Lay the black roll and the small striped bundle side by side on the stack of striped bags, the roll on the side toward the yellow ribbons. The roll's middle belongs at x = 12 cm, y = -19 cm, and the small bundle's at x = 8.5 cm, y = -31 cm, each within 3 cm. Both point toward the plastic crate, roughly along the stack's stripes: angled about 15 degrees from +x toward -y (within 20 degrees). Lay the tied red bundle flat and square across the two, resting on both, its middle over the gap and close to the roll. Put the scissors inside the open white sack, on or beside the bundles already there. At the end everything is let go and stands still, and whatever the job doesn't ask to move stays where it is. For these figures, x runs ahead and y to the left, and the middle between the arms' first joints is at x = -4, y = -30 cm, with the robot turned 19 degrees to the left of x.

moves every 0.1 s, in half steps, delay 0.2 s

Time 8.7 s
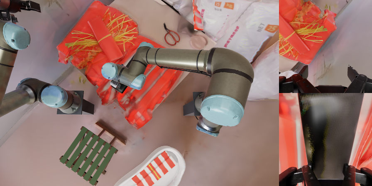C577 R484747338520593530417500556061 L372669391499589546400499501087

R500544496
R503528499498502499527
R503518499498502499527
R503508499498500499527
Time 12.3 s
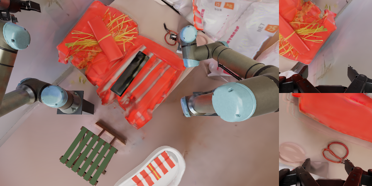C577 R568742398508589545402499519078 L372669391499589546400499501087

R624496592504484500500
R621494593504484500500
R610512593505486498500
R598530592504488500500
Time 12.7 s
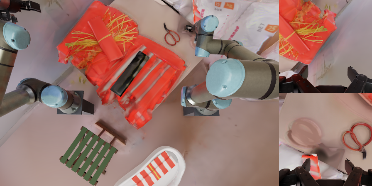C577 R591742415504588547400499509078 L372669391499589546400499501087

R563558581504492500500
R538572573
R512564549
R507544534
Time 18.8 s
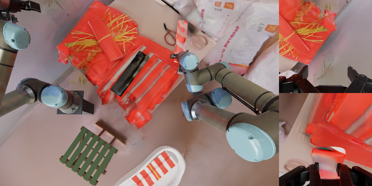C577 R562745366507586550401500514037 L372669391499589546400499501087

R395500399501520498490
R395500399500520500490
R397500399500522500490
R397500399502520501490
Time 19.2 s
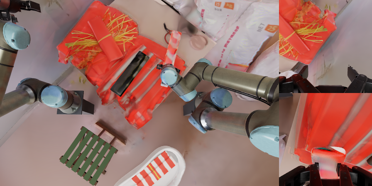C577 R543745348514586549404500527037 L372669391499589546400499501087

R395500399503520499490
R396500397502520501490
R396500397500522500490
R398500398500520500490
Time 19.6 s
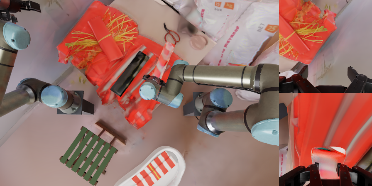C577 R524745329520586547408500539037 L372669391499589546400499501087

R395502399501520498490
R408508410500518500490
R420514422500516500490
R452530449500510500490
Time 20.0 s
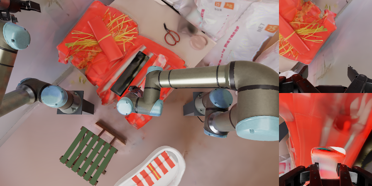C577 R505745310526586545414500551037 L372669391499589546400499501087

R470544468
R491546490
R495540496
R500524500500500500540
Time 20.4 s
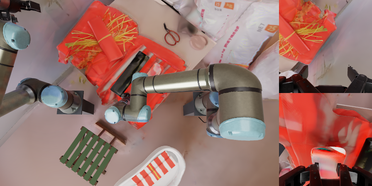C577 R496750301529585543417500556037 L372669391499589546400499501087

R502516501500500500540
R502506501500500500540
R503504499500500500531
R500502500500500500519
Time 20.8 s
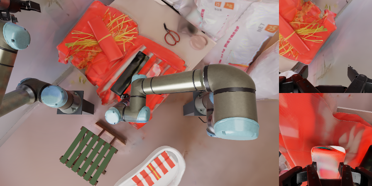C577 R495754301529586543417500556053 L372669391499589546400499501087

R500500500500500500507
hold
hold
R498490495 L506508507498498499468
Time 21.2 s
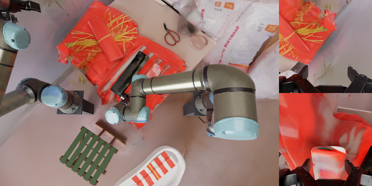C577 R495755301529586543417500556078 L372669391499589546400499501087

R494480489 L511516515498496499468
R484452476 L525540537496492498468
R476432466 L534558552494488499484
R469426476497496501460 L548582571490482498500
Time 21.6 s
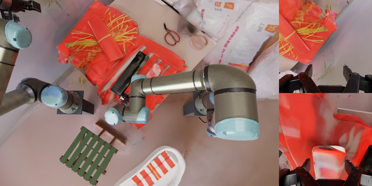C577 R495752300529585543417500556078 L373670393499589546400500499064

R469436491496490500460 L555590580488480497500
R467460536487476499460 L559598586486478496500
R465478567482468501470 L560598584488480497500
R459494606475454502485 L560598584488480497500
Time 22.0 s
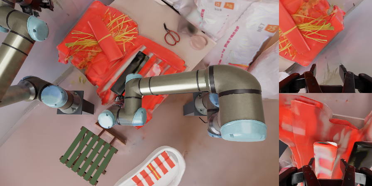C577 R489741297527586543415501552052 L382685406496592540401501488055

R455498620473448502495 L561596587489480495500
R452500632471442501500 L561596587487478494500
R452500632470444500500 L561596587489478495500
R452500632470444500500 L561596587488478497500
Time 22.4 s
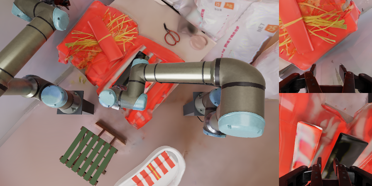C577 R482739316515593535403507525030 L393703421493595532403502475055

R450500633470444500500 L561596587488480497500
R450502633471444503500 L561596585488480497500
R451502634471444503500 L561596585488480497500
R457506621473448502500 L552602577491482496500
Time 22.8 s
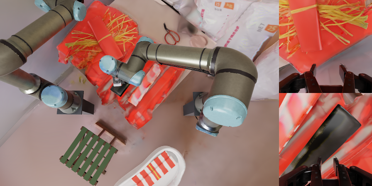C577 R473739340505598520401508487030 L404721437492597523408501461055

R462510610476452501500 L542606570491484496500
R472536575482468501500 L523604549494490498500
R482556551489478500500 L508598536496494498500
R493558521496492500500 L499572517
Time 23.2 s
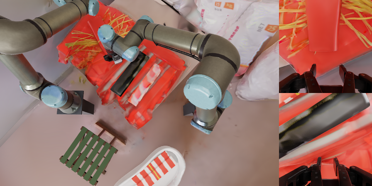C577 R465741361500600504410502456030 L413740451492598516413500452055

R496542509 L497552507
R500522500 L497522501
R500512500 L497512501
hold
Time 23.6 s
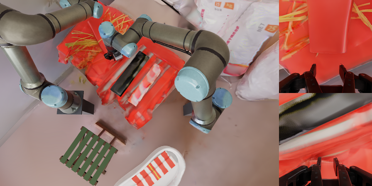C577 R463749366500600500413500450030 L413752454492598515413501450055

hold
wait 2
R500512500 L500512500
R500522500 L501522498
R502540501 L502540496
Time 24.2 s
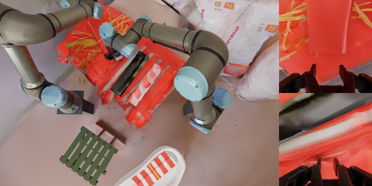C577 R463750366500600500413500450030 L413753455492599515413501450055

R502548501 L502548496
R502550501 L502550496
R500544500 L502544496
R500534500 L502536496
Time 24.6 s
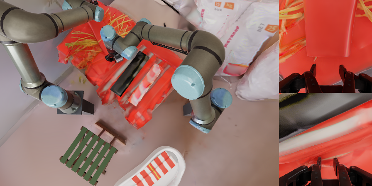C577 R463757366500600500413500450030 L413759454492598515413501450055

R500530500 L503532497
R498518506 L506518492
R495510511 L508508486
R492500514 L509500484
